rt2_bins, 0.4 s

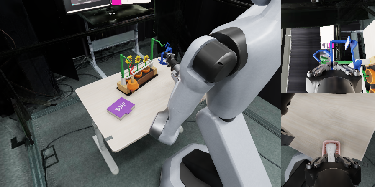R 290 -194 128, 15 23 -96, 44 -89 -15, 21. L 524 -92 245, 96 -28 2, 2 -1 -100, 7. Camera -252 611 825, 62 -41 -67, -56 -83 -1

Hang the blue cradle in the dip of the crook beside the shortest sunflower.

0 118 129 118 98 159 122 193 128 128 129 127 128 128 255
